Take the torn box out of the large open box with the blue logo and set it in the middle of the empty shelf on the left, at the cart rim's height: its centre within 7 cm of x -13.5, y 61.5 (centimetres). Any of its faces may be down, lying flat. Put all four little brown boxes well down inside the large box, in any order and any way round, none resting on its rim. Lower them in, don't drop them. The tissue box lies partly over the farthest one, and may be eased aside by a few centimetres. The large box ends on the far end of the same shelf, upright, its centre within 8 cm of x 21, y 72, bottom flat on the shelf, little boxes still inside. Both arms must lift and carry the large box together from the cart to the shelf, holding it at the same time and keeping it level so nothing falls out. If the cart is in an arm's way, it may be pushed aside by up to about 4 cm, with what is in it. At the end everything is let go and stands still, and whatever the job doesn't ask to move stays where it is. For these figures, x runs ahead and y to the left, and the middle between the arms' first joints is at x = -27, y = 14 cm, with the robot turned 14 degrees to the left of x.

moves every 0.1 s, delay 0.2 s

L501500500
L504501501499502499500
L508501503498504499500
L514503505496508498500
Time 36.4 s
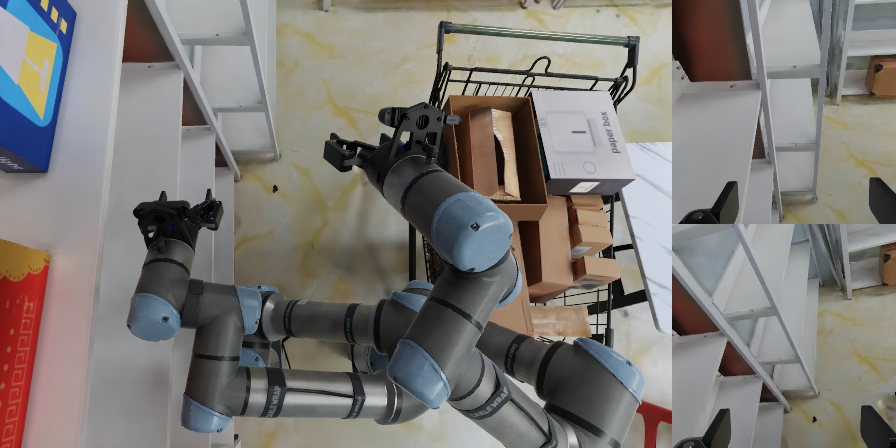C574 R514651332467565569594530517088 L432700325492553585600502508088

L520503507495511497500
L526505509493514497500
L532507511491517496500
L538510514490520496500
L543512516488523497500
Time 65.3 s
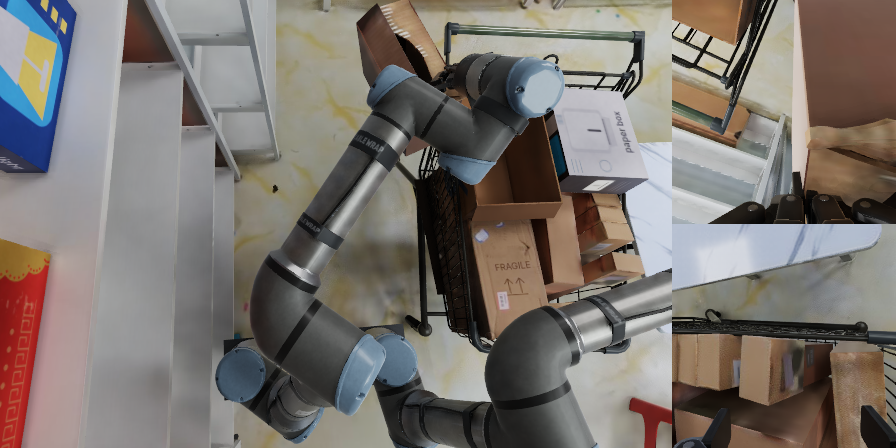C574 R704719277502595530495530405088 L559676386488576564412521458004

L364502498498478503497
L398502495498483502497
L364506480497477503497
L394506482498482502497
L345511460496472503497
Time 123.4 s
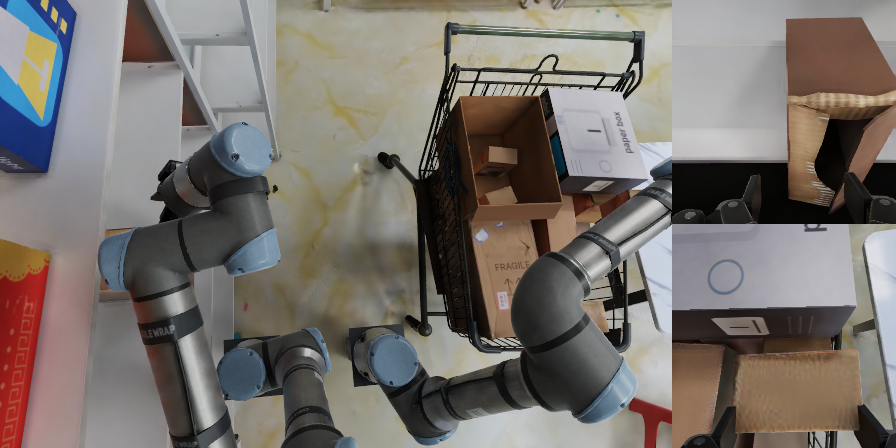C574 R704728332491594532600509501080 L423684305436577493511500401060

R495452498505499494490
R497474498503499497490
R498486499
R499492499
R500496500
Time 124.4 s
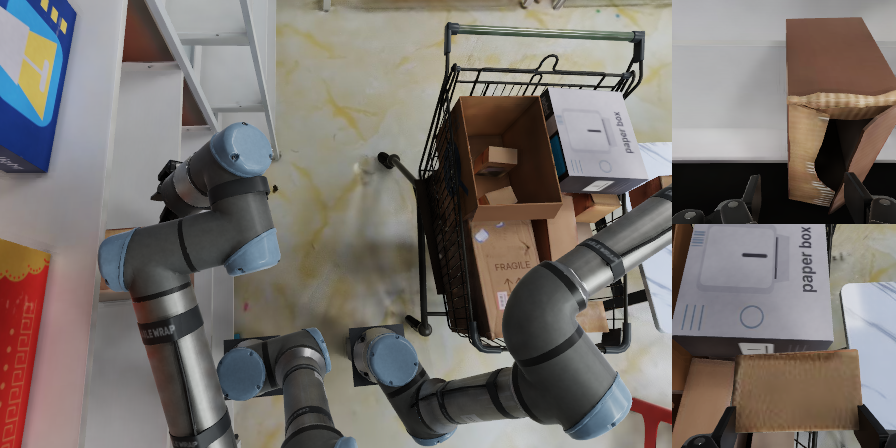C574 R702705331498591540600500504080 L423684305436577493511500401060

R500502500
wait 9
R493499510
R473499534499500500490
R441498569498499500490
R403496602
R413495588
R385496602499498500490
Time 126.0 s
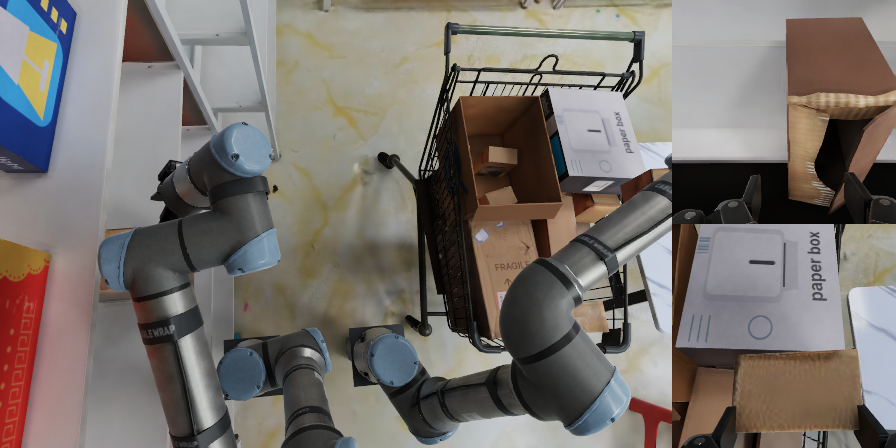C574 R696706338498592539600501504080 L423684305436577493511500401060

R412496574
R384497585
R410497562
R385498570
R412498550
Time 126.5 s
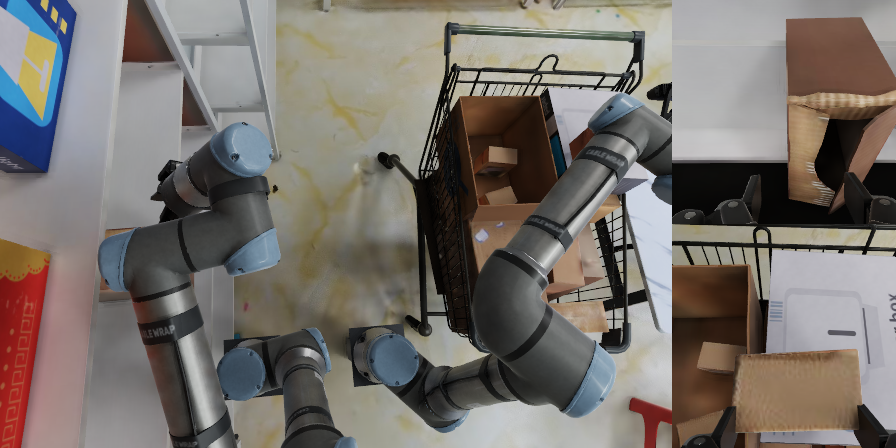C574 R666706366497592538600501505080 L423684305436577493511500401060

R394498553
R393498547502499500490
R404498539
R430498527
R456498515
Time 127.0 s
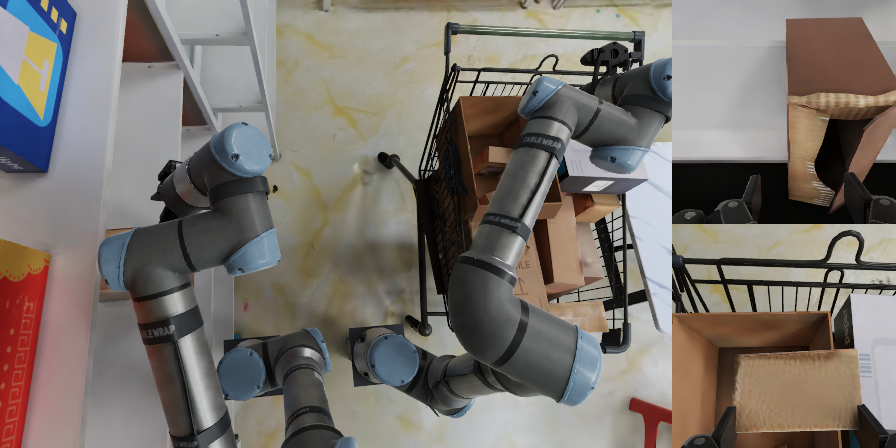C574 R636706383497592538600501506080 L423684305436577493511500401060

R476498507
R488497503
R494497501
R497497500
R499497500
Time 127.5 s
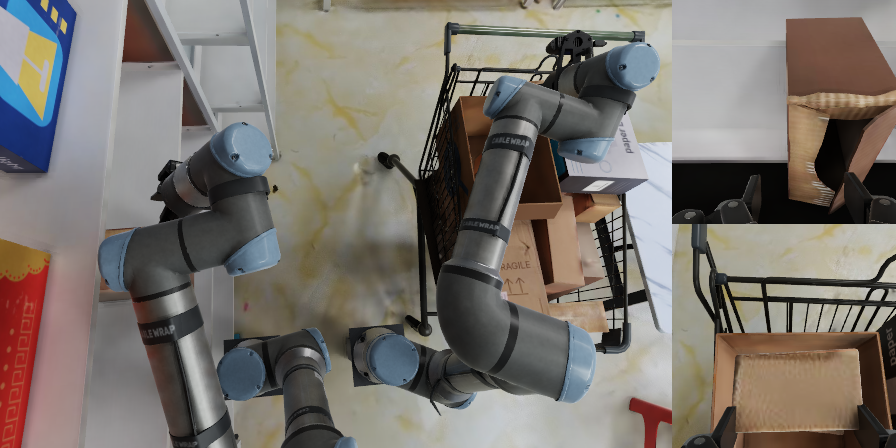C574 R622706388497592539600501506080 L423684305436577493511500401060

R500498500
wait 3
R502507503
R504527510
R507557519
R509592526
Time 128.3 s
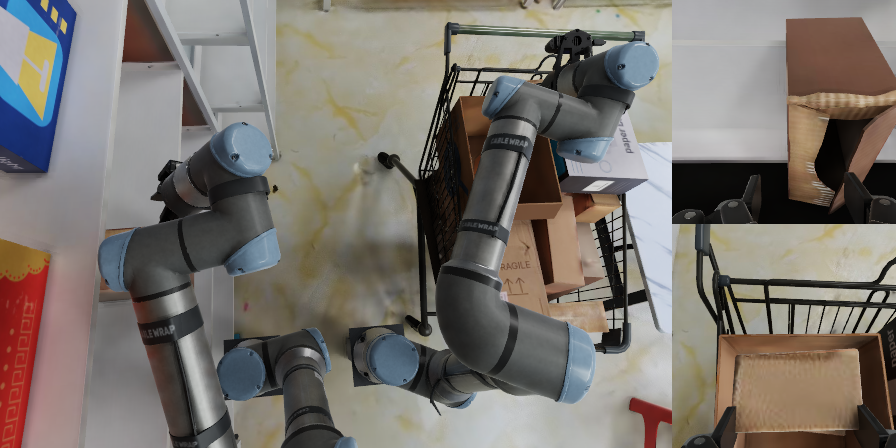C574 R621705389497592540600501506080 L423684305436577493511500401060

R510621529
R508602522
R506615517
R504620510
R501625504
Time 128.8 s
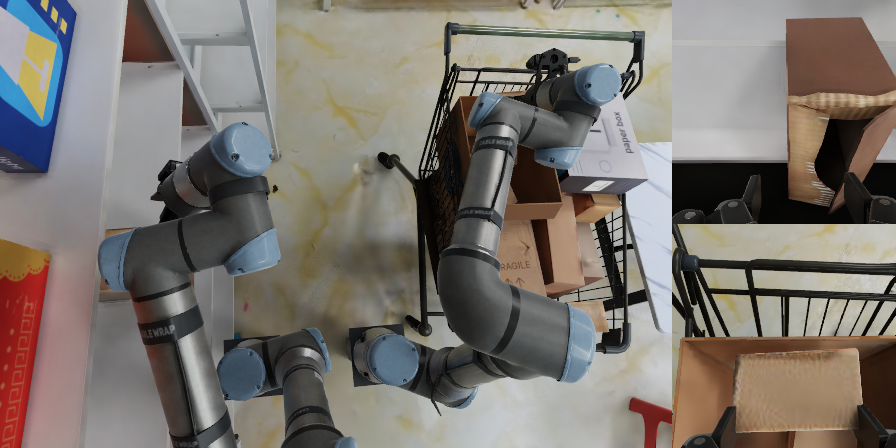C574 R624730396497592540600501506080 L423684305436577493511500401060

R499617498
R498594495
R498564495
R498540496
R499522497
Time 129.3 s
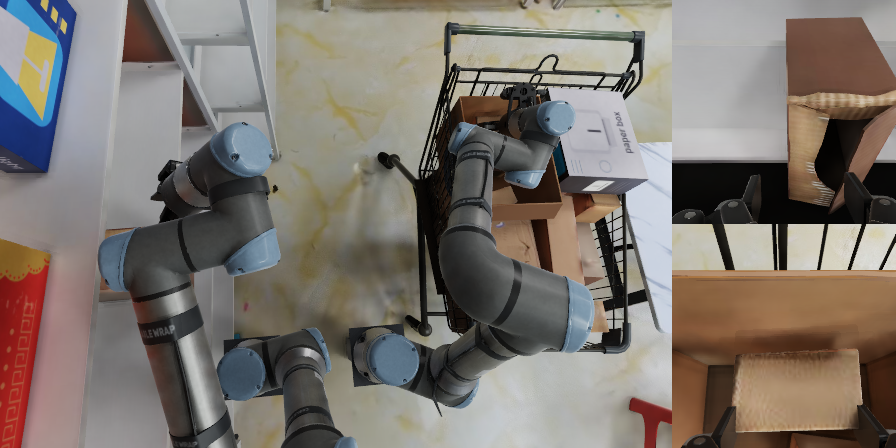C574 R625762398497592540600501506080 L423684305436577493511500401060

R499513498
R499508498
R499506499
R499504499
R500503499
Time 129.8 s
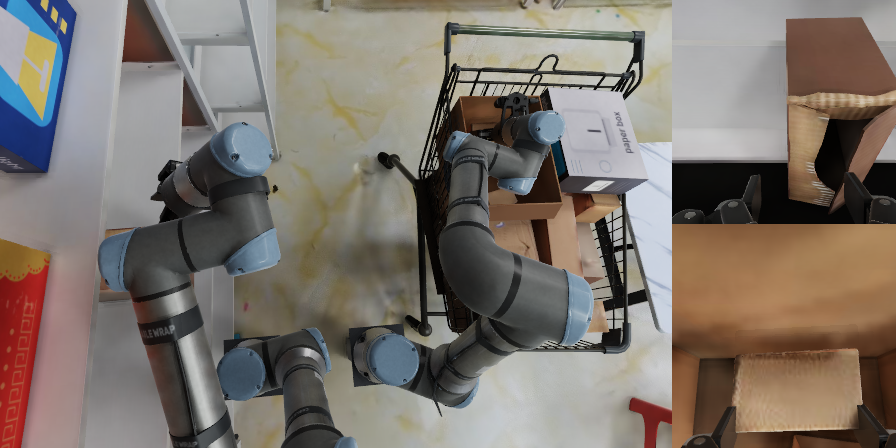C574 R624769397497592540600501506080 L423684305436577493511500401060

R500501500
hold
hold
hold
hold
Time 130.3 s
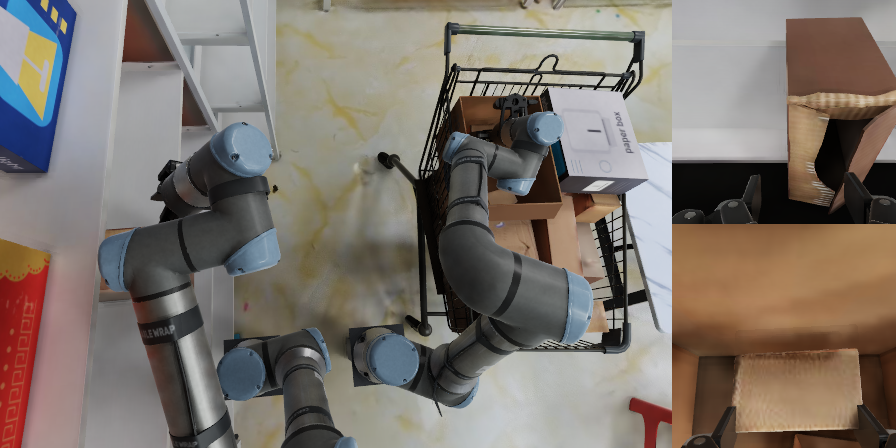C574 R624771397497592539600501506080 L423684305436577493511500401060

R500501500
R500503500
R500505500
R500507500
R500507500
R500505500
R500504500
R500503500500500500514
R500502499500500500508
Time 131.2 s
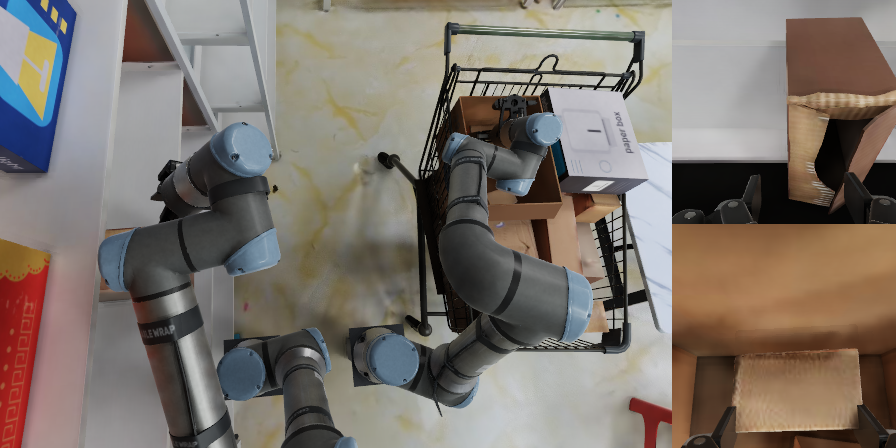C574 R624772397497592539600501506080 L423684305436577493511500401060

R500501499500500500508
R500501499500500500508
R500501499500500500507
hold
hold
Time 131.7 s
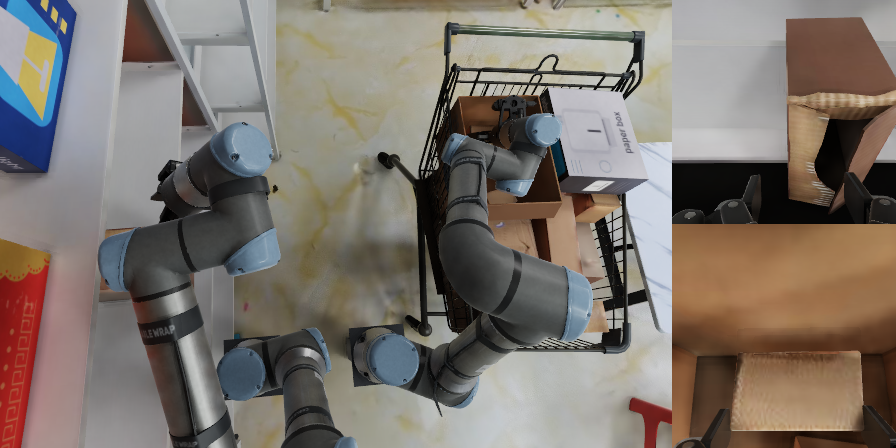C574 R624772397497592539600501506088 L423684305436577493511500401060

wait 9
R500495500
R500491500
R500487500
R500485500
R500488500
R500491500
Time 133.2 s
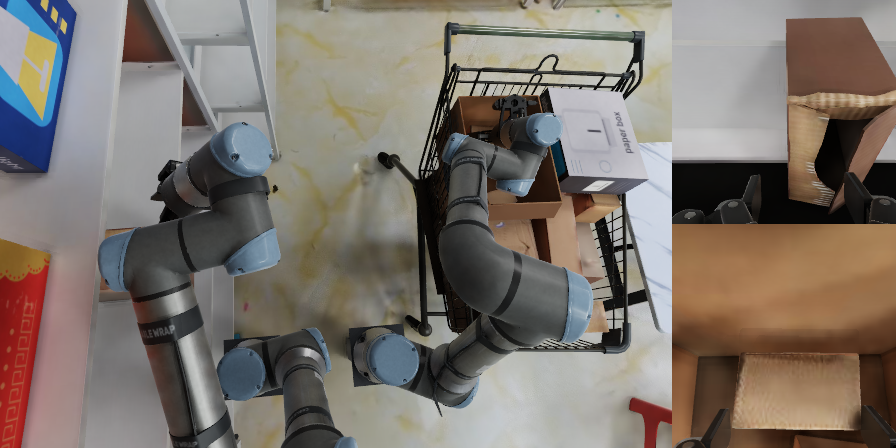C574 R624771397497592540600501506088 L423684305436577493511500401060

R500495500
R500497500
hold
hold
hold
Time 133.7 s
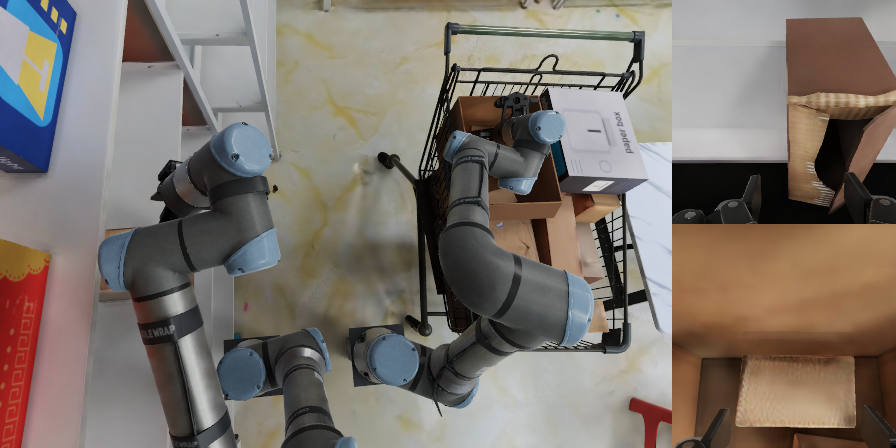C574 R624768397497592540600501506088 L423684305436577493511500401060

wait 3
R505489491
R517460467
R529423431
R536389393
R529405405
R519431427
R513427415
R508425405
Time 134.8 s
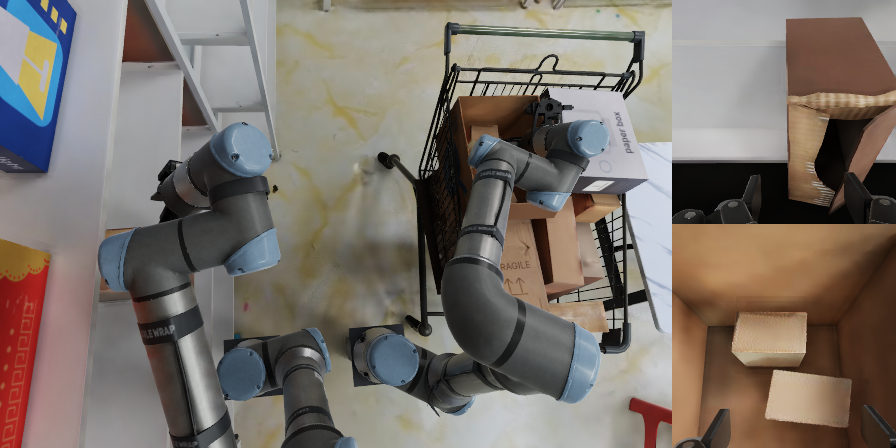C574 R632746377497592540600501506088 L423684305436577493511500401060

R505438420
R501447428
R499467453
R499481471
R499491484
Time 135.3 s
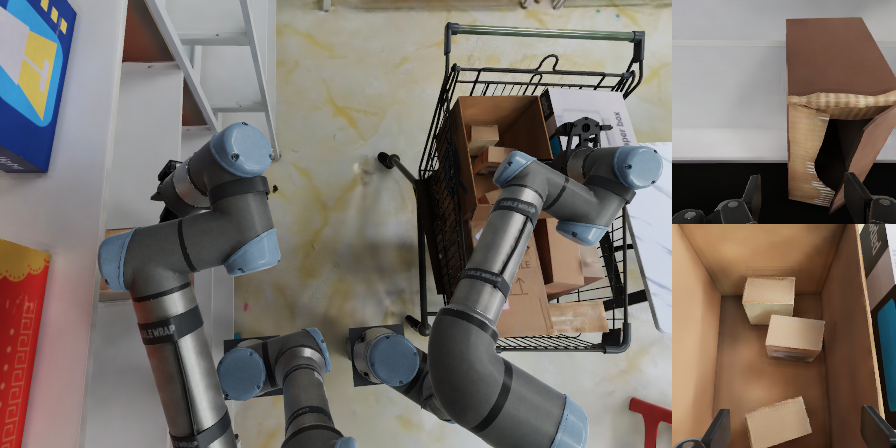C574 R635726353497592540600501506088 L423684305436577493511500401060

R500497492
R500500496
R500501498
hold
hold
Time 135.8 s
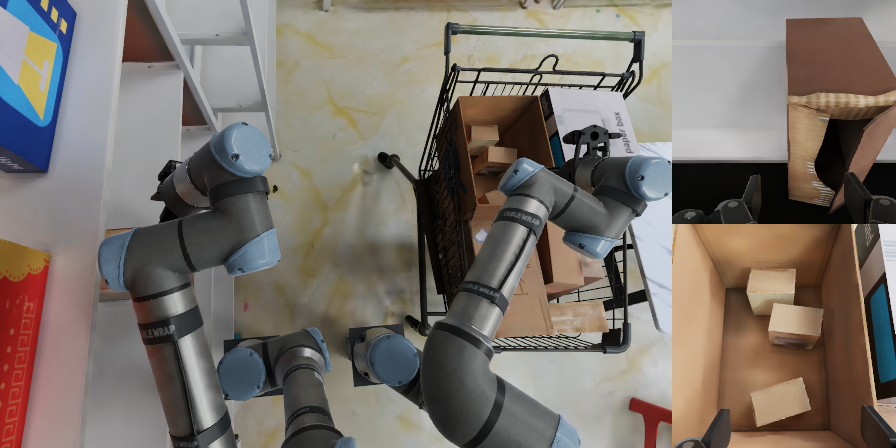C574 R635722348497592540600501506088 L423684305436577493511500401060

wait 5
R502501501500502501500
R508501501500506503500
R518501502500513507500
R531502502500521511500
R545503501500530516500
R557505499500537521500
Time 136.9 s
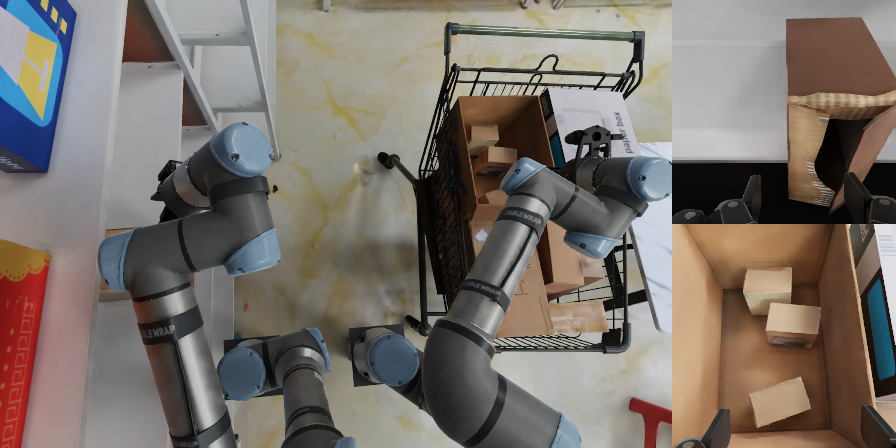C574 R637723348496592540600503502088 L423684305436577493511500401060

R569508496500544525500
R579510491500549528500
R587513486500553531500
R593516481500556533500
R596519475500557534500
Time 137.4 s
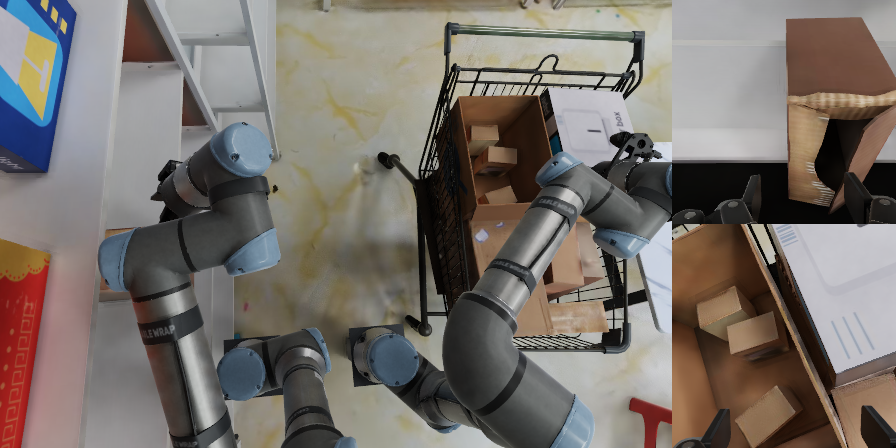C574 R654725348492590542590525463088 L423684305436577493511500401060

R597521470501557534500
R595522466501555533500
R589522463501551532500
R581522462501546529500
R570520463501540526500
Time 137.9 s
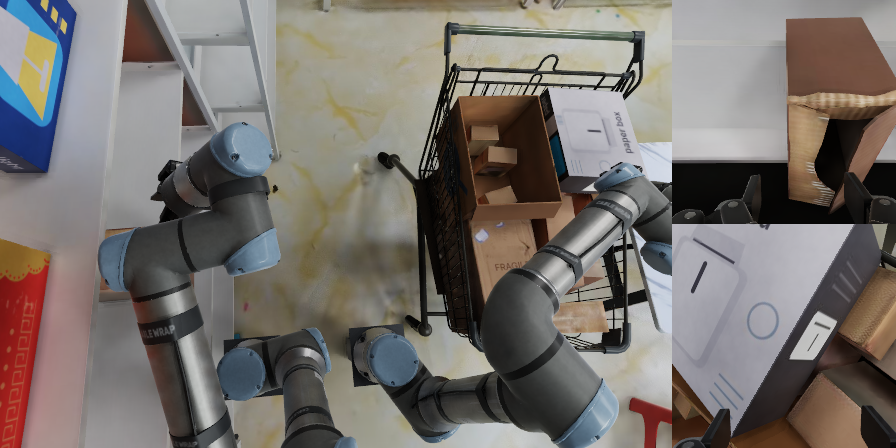C574 R682731341488587548542549423088 L423684305436577493511500401060

R557517467501533521500
R542512474501524516500
R527508483501516510500
R516504489500509506500
R508502494500505503500
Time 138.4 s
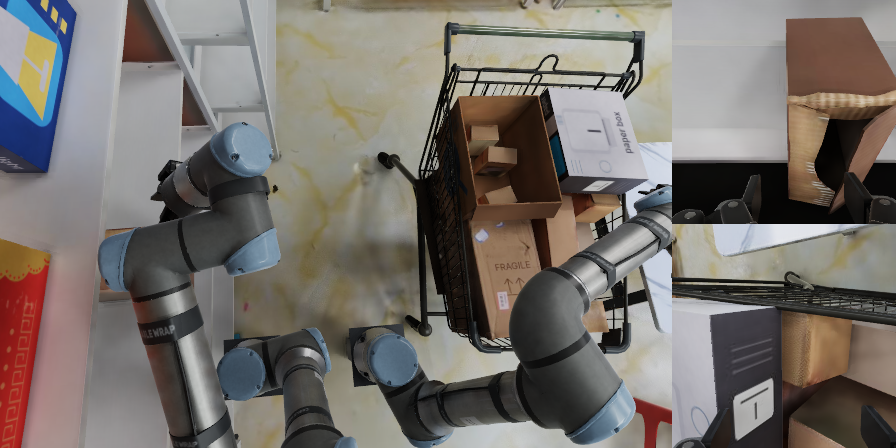C574 R702737331487583554496554416088 L423684305436577493511500401060

R504500497
R502500498
R501499498
hold
hold
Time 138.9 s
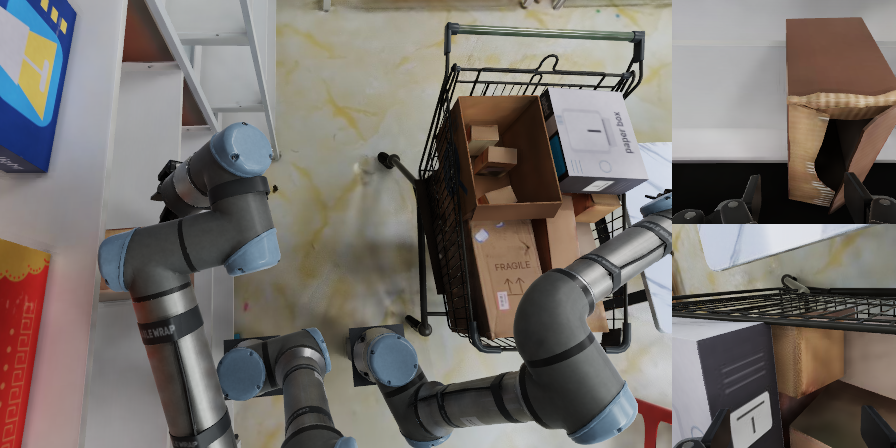C574 R705738330487582555489554416088 L423684305436577493511500401060

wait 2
R501518506
R500552516
R499569521
R497563519
R497545513
R498527508
R498514504
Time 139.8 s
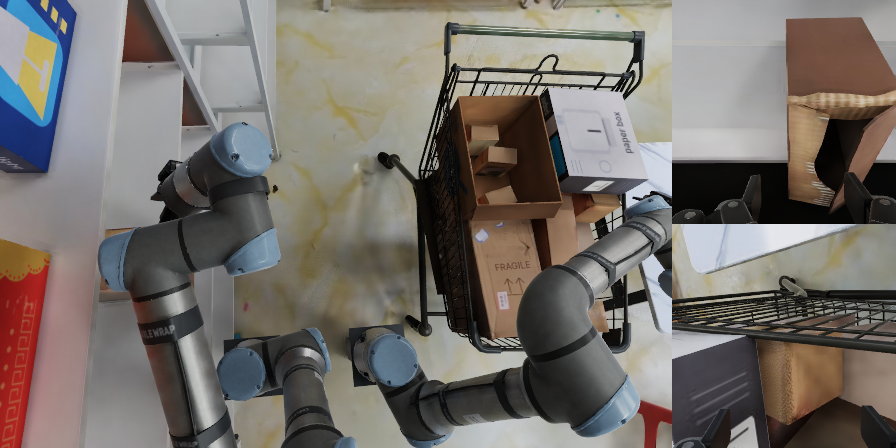C574 R705750333487582555489554417088 L423684305436577493511500401060

R499508503
R499504502
R499503501
hold
hold
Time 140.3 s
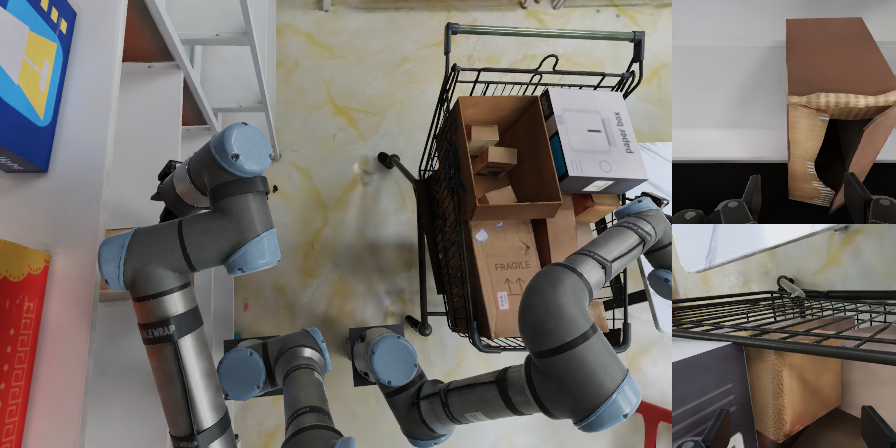C574 R705755334487582555489554417088 L423684305436577493511500401060

hold
hold
hold
R499504502500500499487
R497510504499500499487
R496515506499500498487
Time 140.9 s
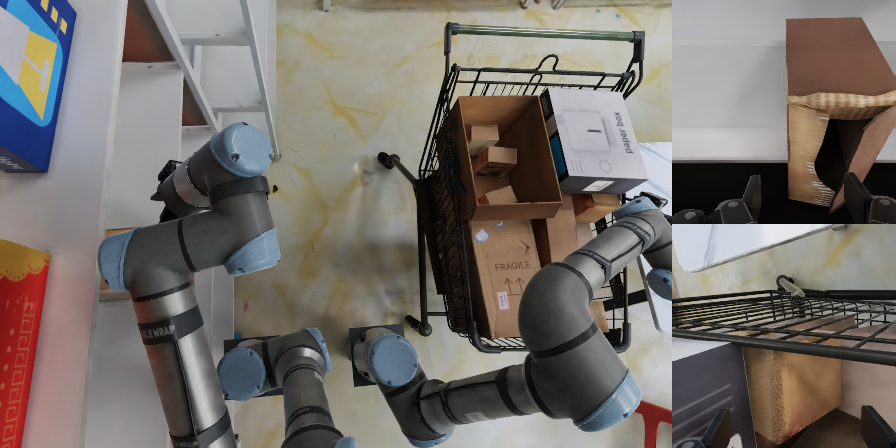C574 R705755334487582555489554417088 L423684305436577493511500401060

R495519507498501498490
R494521508498501497495
R495520507498501498500
R496518510
R497516513
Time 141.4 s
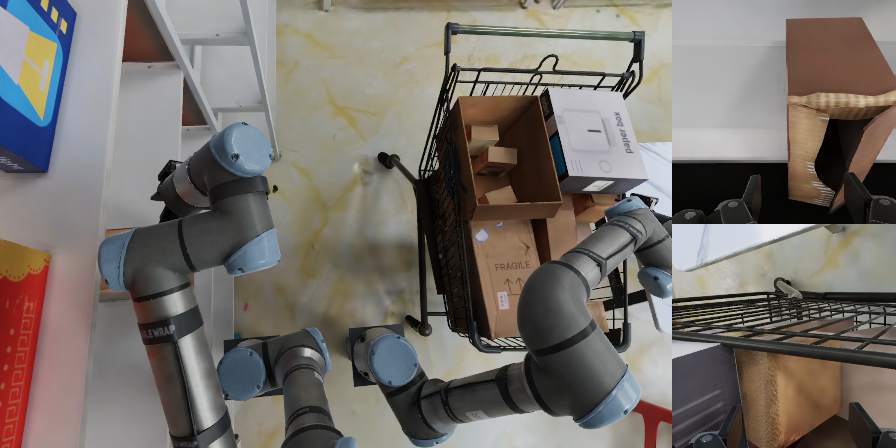C574 R704759336489583554490553416075 L423684305436577493511500401060

R498515513
R498515512
R498515508
R498515504
R498511502
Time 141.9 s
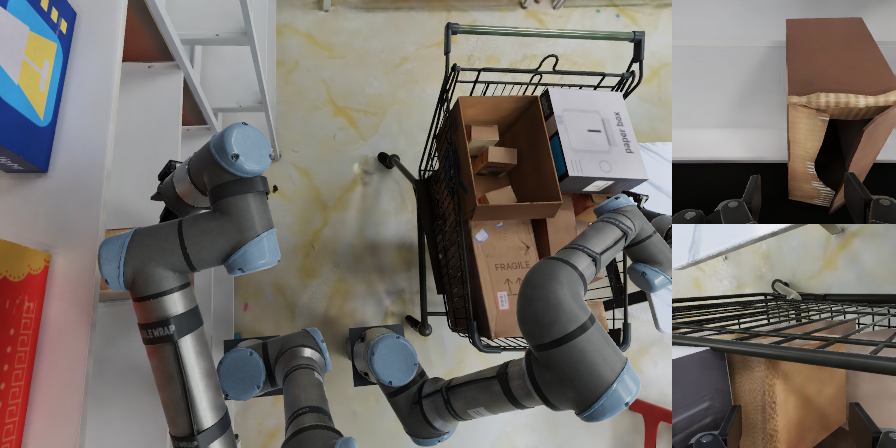C574 R703764339490584553490552415075 L423684305436577493511500401060

R499508500
R499504497
R500502494
R500501490
R500499488
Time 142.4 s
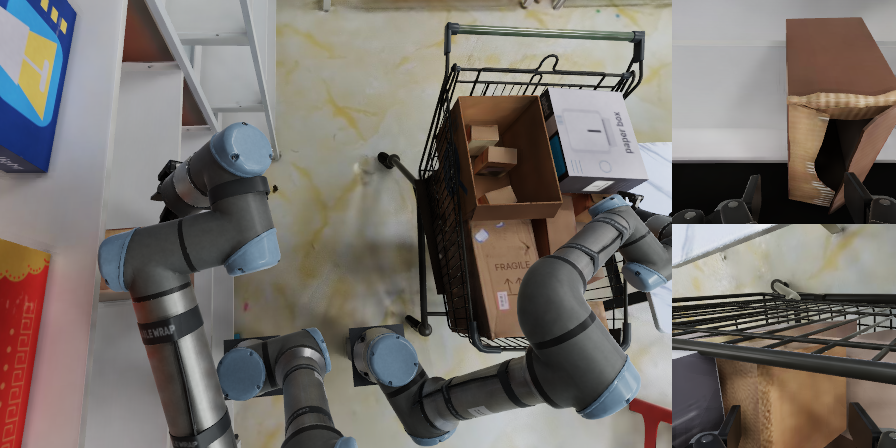C574 R702767340490584553490552415075 L423684305436577493511500401060

R500498486
R500497485
R500497485
R500497484
R500497488
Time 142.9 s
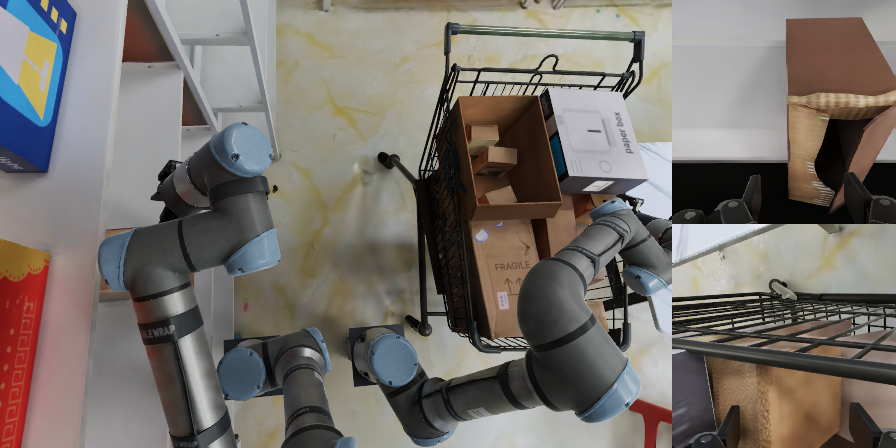C574 R702767337490584553490552415075 L423684305436577493511500401060

R500498491
R501493495
R502487498
R502487499
R503485501
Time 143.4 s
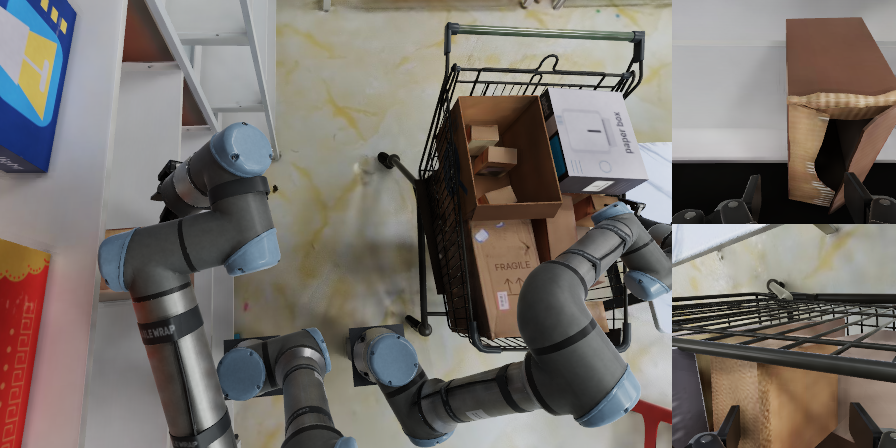C574 R702767334489584553490552415075 L423684305436577493511500401060

R503483503499500499500
R503486505497500499500
R502489507495499499500
R501493509494499499500
R501495509493499500500
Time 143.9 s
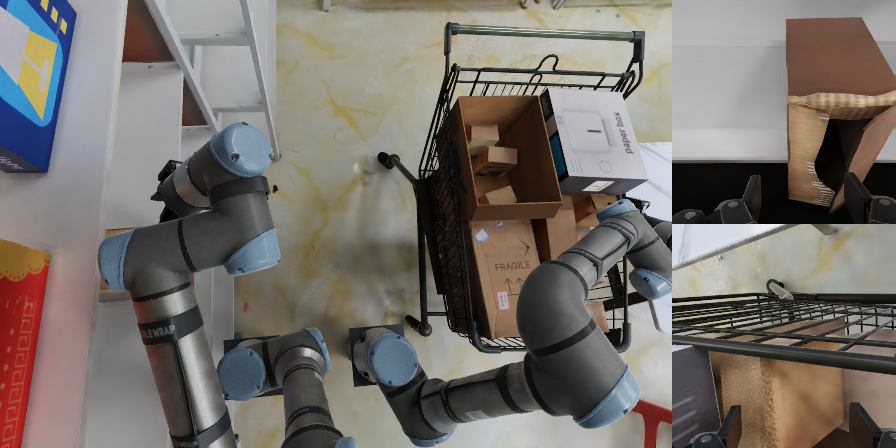C574 R703763334489585552490551415075 L423684305436577493511500401060

R501497507495499500500
R501499506495499500506
R501500506495499500506
R501500506495500500506
R500500506495500500507
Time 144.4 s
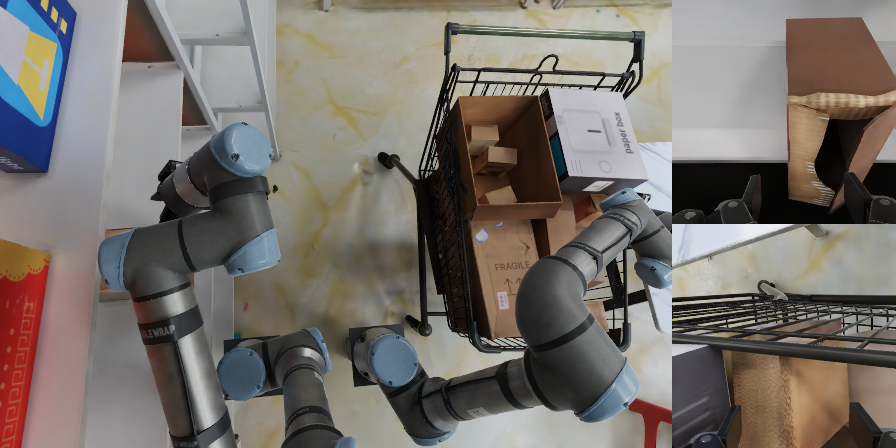C574 R703762337489588547491546412075 L423684305436577493511500401060

R500500505496500500500
R500500505496500500500
R500500504497499500500
R501500504497499500500
R501500504497499500500
